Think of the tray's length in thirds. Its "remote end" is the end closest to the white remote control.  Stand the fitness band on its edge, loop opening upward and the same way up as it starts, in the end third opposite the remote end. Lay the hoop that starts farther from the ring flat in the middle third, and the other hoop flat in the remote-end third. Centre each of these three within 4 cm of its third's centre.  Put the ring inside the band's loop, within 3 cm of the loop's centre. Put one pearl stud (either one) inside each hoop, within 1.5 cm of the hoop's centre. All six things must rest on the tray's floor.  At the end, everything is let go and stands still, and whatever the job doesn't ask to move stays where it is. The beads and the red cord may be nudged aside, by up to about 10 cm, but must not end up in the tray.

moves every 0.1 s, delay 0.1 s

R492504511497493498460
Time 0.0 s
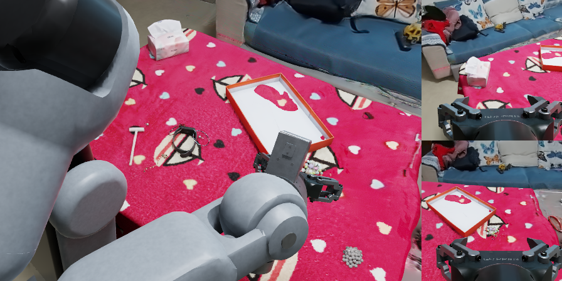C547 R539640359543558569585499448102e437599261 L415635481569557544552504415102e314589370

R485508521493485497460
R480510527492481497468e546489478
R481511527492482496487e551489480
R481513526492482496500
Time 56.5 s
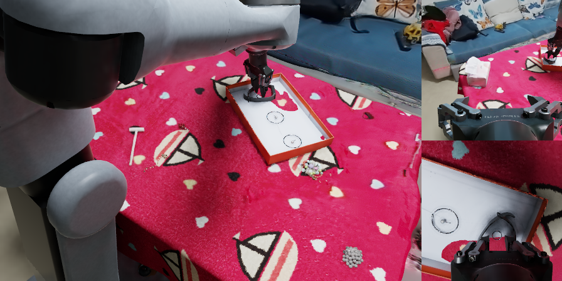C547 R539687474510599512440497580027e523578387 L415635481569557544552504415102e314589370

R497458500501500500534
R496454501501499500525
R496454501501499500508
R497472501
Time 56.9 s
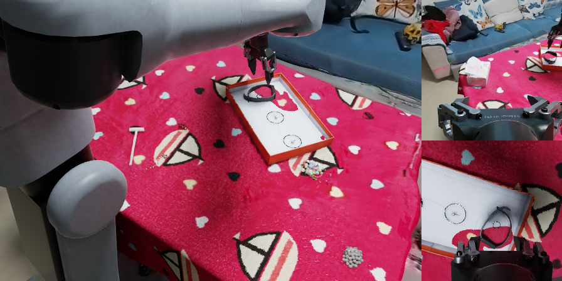C547 R538672474510599512440496580059e530570384 L415635481569557544552504415102e314589370

R499490501
hold
hold
hold
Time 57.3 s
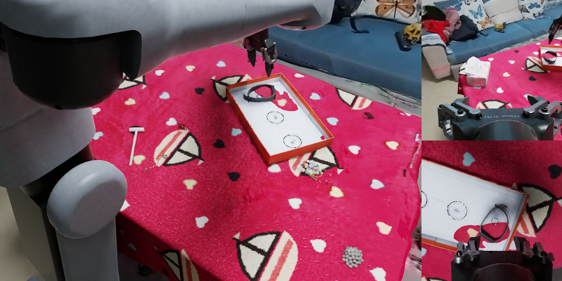C547 R537667474510599513440496580059e532566382 L415635481569557544552504415102e314589370

hold
hold
hold
hold
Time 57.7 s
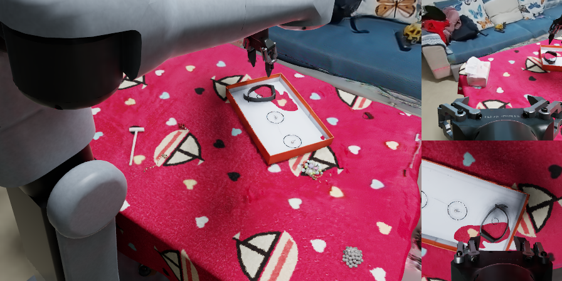C547 R537667474510599513440496580059e532566382 L415635481569557544552504415102e314589370

hold
hold
hold
hold
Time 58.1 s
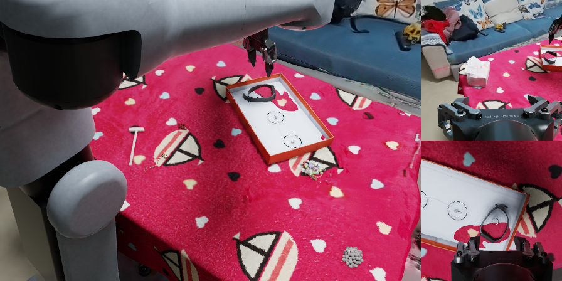C547 R537667474510599513440496580059e532566382 L415635481569557544552504415102e314589370

hold
hold
hold
hold
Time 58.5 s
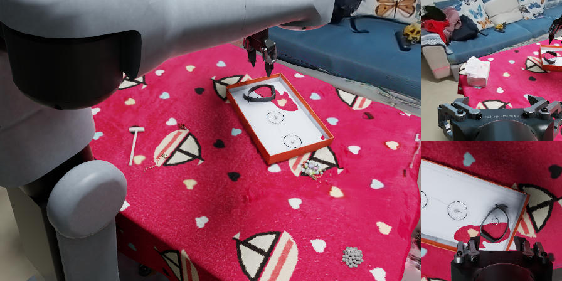C547 R537667474510599513440496580059e532566382 L415635481569557544552504415102e314589370

done
